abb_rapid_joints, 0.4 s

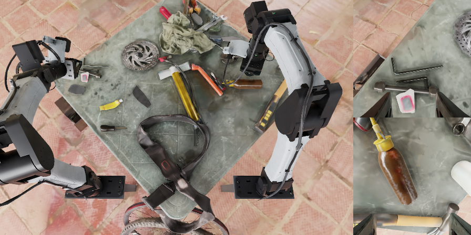R joints 10 119 114 -79 10 -60, 419 -263 152, 11 -16 -98, 93 -34 16, 67. L joints 19 95 64 -15 22 21, 438 391 146, 72 -14 -68, -19 -98 0, 43. Camera -11 6 828, 32 0 -95, 0 -100 0
T_ROB_R: MoveAbsJ [9.9,119.4,113.5,-79.2,10.2,-59.8], vmax, fine, tool0;
T_ROB_R: g_MoveTo 66.9;
T_ROB_L: MoveAbsJ [19.4,95.4,63.9,-15.5,21.6,21.1], vmax, fine, tool0;
T_ROB_L: g_MoveTo 42.8;

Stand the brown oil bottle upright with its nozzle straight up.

T_ROB_R: MoveAbsJ [11.9,127.4,113.8,-80.8,14.4,-75.5], vmax, fine, tool0;
T_ROB_R: g_MoveTo 66.3;
T_ROB_L: g_MoveTo 43.6;
